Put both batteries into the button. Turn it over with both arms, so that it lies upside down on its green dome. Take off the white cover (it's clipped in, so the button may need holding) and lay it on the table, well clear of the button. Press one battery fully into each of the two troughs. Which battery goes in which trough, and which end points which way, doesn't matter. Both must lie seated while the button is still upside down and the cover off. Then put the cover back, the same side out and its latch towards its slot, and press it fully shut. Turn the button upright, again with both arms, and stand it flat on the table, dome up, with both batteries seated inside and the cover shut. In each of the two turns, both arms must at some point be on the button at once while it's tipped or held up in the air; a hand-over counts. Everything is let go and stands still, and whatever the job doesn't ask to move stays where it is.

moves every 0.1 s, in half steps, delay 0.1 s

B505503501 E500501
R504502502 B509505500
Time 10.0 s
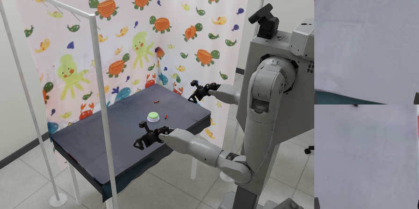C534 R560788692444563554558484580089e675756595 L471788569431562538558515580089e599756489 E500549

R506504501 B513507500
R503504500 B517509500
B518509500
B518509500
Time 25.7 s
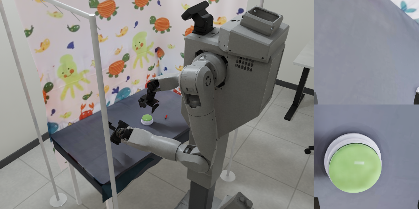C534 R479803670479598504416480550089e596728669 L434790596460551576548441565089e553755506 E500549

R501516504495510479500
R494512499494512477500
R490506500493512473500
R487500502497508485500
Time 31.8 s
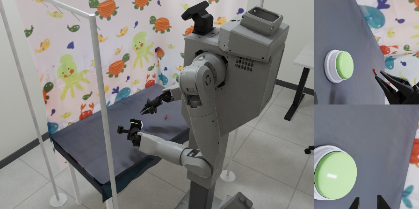C534 R469798654421561493439424521009e616732663 L458788611475523594523407529089e558754497 E500549

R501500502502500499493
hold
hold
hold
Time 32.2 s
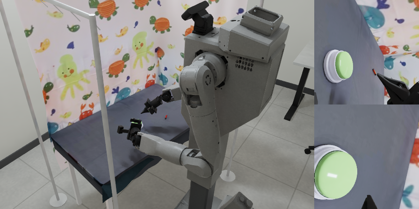C534 R469798654422562493438424520000e615732663 L458788611475523594523407529089e558754497 E500549

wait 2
R497504502497506485540
R491504504495512469540
R477498502494516467540
R461486501495516472540
R464494498495516469540
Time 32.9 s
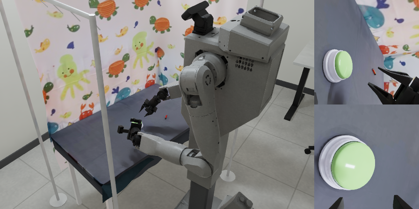C534 R470801656437577498425440528053e610733664 L458788611475523594523407529089e558754497 E500549

R468500503495516466529
R472506503495516466513
R471506504495516469500
R472508503495516469500
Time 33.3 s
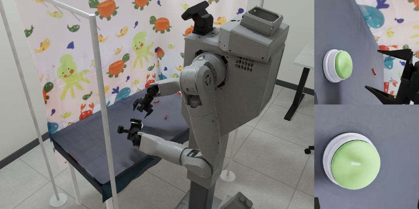C534 R465802657461592501416464541089e594733663 L458788611475523594523407528089e558754497 E500549

R477512502495514469500
R481506501497508482500
R484504502498508484500
R492510503498510480500
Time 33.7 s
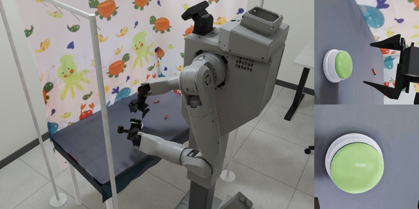C534 R462803657476597501415478548089e582733662 L458788611475523594523407529089e558754497 E500549

R495518504497512475500
R492512499497512472500
R489506498497514468500
R484498502497510482500
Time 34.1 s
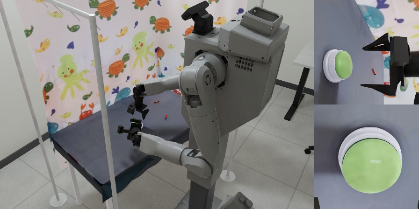C534 R465808657497600499417498555089e573731661 L458788611475523594523407529089e558754497 E500549

R482494503
R496498501
R504506502
R504506502
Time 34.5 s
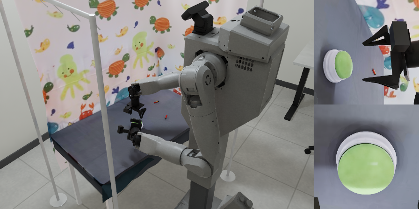C534 R461806656501600499418501557089e567729660 L458788611475523594523407529089e558754497 E500549

R502504503
hold
hold
hold
hold
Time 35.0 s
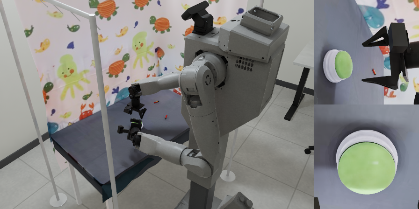C534 R462807657501600499418501558089e567730660 L458788611475523594523407529089e558754497 E500549

hold
R500528497
R500552497
R505560494
R503534483
R497524485
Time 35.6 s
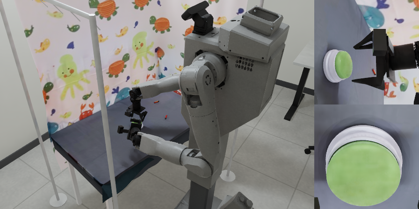C534 R463816659501600500419501559089e567731657 L458788611475523594523407529089e558754497 E500549

R494524492
R494524495
R497520492
R497514492
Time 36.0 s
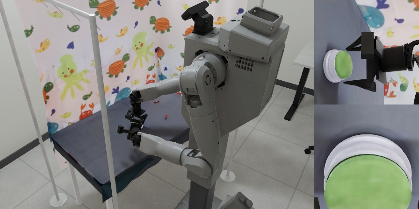C534 R463821658501600500418501558089e565733654 L458788611475523594523407529089e558754497 E500549

R496514491
R497516492
R497516492
R496508491
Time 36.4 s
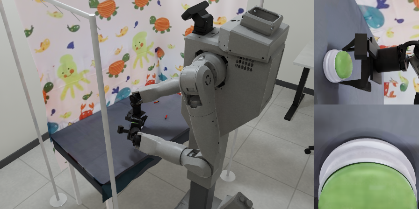C534 R463824658501600500418501558089e565733653 L458788611475523594523407529089e558754497 E500549

R496506491
R495506493
R495504493
R495500493
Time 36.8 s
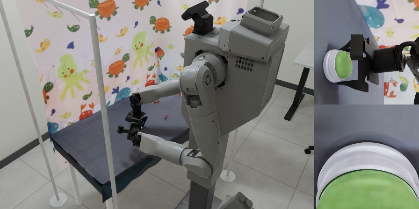C534 R463825658501600500418501558089e564734652 L458788611475523594523407529089e558754497 E500549

R495498493
R495498493
R497498495
R498498497
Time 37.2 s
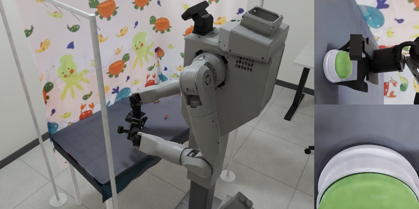C534 R463825657501600500418501558089e564734652 L458788611475523594523407529089e558754497 E500549

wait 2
R496498498
R493498493
R494498495
R498500497
hold
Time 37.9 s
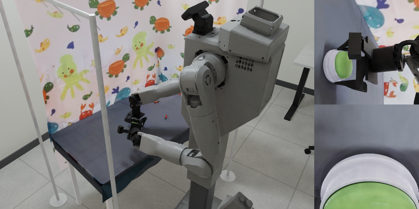C534 R462825655501600499418501557089e563734651 L458788611475523594523407529089e558754497 E500549

R502502503
R502502503
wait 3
R501498502
R501494502
R500494500
hold
R500498500500500500495
R500498500500500500495
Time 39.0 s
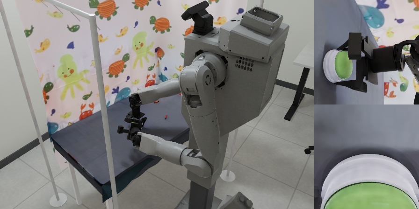C534 R462825655501600499418502558088e563734651 L458788611475523594523407529089e558754497 E500549

R500498500500500500492
R503500500500500500492
R500500500500500500492
R500502500500500500492
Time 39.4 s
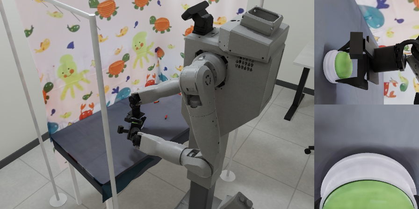C534 R462824655501600499418502558078e563734652 L458788611475523594523407529089e558754497 E500549

R498500501500500500495
R500500500500500500495
R499500498500500500506
hold
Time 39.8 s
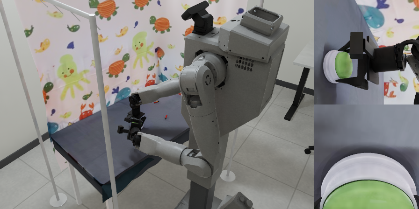C534 R462824655501600499418502558078e563734652 L458788611475523594523407529089e558754497 E500549

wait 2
R500498500
R500494500
R500492500
R500492500
R498490501
R500490503
R498492501
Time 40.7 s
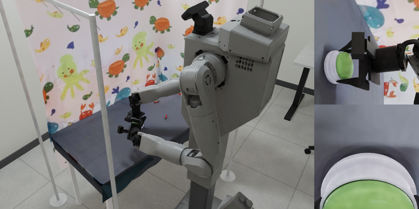C534 R462823655502600499418502558078e564734652 L458788611475523594523407529089e558754497 E500549

R498494504
R498496501
R498496501
R497496502
R497496502
hold
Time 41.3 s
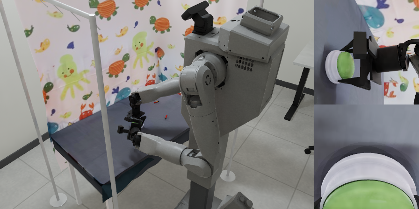C534 R462822655502600499418502558078e564734652 L458788611475523594523407529089e558754497 E500549

hold
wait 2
R500494500503492515500 L501502502503500498500
R500486500505486528500 L502502506505500497500
R506480501504484534500 L503500510507500495500
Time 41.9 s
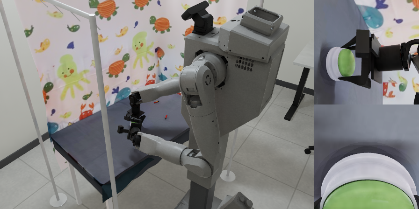C534 R459820655494600501417494555078e567734654 L458788611475522594523406527089e558754496 E500549

R517486500503484532500 L504504512505500494500e487502492
R514486500504486529500 L504502512505500494500e485502489
R512486496502488523500 L500502507505500497500
R508490494501490519500 L493504500
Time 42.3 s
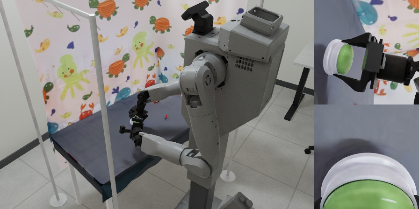C534 R462816655471596502415473544078e582736657 L461788614476518595518404523089e557754496 E500549

R500490497501494512500 L496502501
R500490497501496512500 L497500502503500498500
R497486495502494516500 L498500504e488502494
R498484494503492518500 L497500507503500498500e487502492
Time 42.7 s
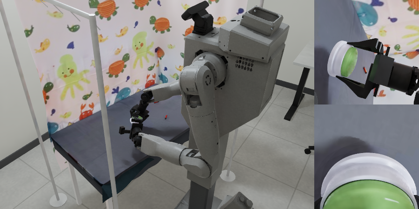C534 R460813655462592501416465541078e587736658 L461789614476517596517404522089e556754496 E500549

R508492497503492515500 L499502506503500498500
R507498500501494509500 L496502501
R504502499
hold
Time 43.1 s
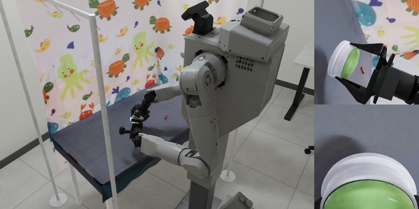C534 R462812654455589500417458537078e591737659 L461789615476516596515403520089e555754496 E500549

R496498501
R496498501
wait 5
R499488496503494515500 L502500506502500499500
R500476493504488529500 L504502509505500497500
R509474489504484534500 L504502512507500495500
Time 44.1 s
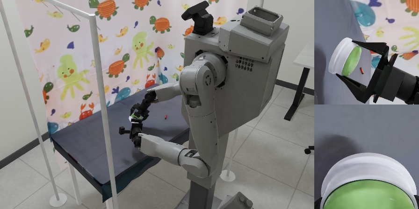C534 R458808653446584500420450534078e593737659 L460789615476515596515403519089e555754496 E500549

R522490486505484528500 L505502514507500495500
R520490483505484528500 L505502514507500495500
R512482479505484531500 L505502514507500495500e490502500
R510480480503484532500 L505502514505500494500e489502498
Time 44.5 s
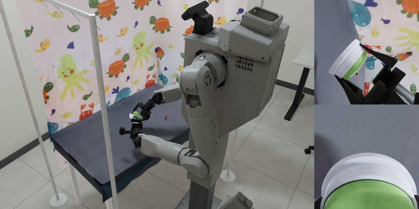C534 R460804651428570495431431523078e603736660 L461789618476511596512402514089e555755498 E500549

R508478480503484532500 L505502514505502494500
R510482483505486531500 L501502509507502495500
R510484480505484531500 L503502510507500495500
R511486475505484531500 L504504512505500494500
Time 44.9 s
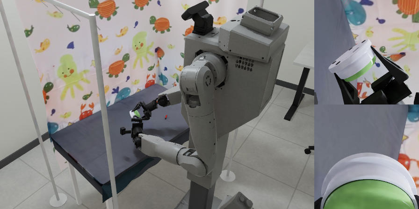C534 R460798647414549489449415514078e609736660 L462789620477508597508401510089e553755499 E500549

R511490475504484529500 L505502514505500494500
R511494475504484529500 L505502514507500495500e488502501
R511496475505486528500 L505500511507502495500e488502497
R510502483502492516500 L505502507
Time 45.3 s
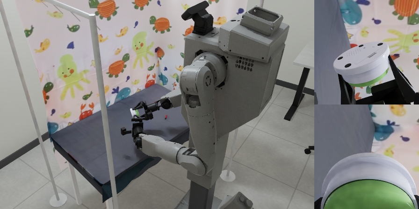C534 R460792643406528480471405505078e612736659 L463789623477504597504400505089e553755500 E500549

R507504485501492512500 L498504501502500499500
R506500484502492516500 L501502504
R503496483503492518500 L502502506502500496500
R502498482502492513500 L502500506
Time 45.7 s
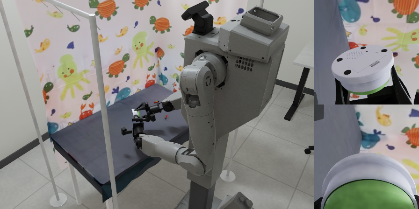C534 R462792641405517475482402502078e612736658 L463790624478503597503400504089e552755501 E500549

R502498479503490518500 L502500506505500497500e489502495
R502496482503488525500 L502502506505500497500e487502495
R501500487502490520500 L502504503
R500504493500496507500 L500504500
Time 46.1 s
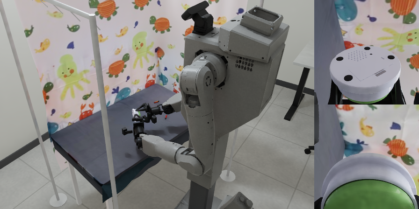C534 R462790638405503468497400499078e610737657 L464790625478500597500400500089e551755501 E500549

R499502496
R500500493
R500500493
R500500493
R498500494
hold
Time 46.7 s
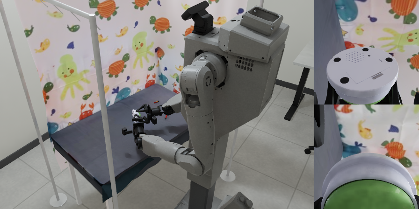C534 R462791637406502467498400499078e609738657 L464790625477500597500400500089e551755501 E500549

hold
hold
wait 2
R501500502487500495500 L500500503
R500502500473500490500 L499500506
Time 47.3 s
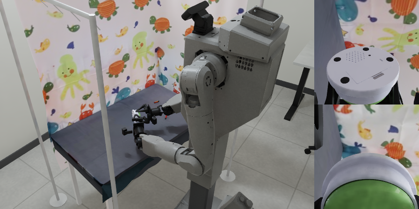C534 R462791637406502467497400501078e609738657 L464790625477500597500400500089e550756501 E500549

R502500499467500489500 L499502508
R500498500466500490500 L498502511
R502502499465500488500 L499502513502500499500
R502504496466500487500 L502500516
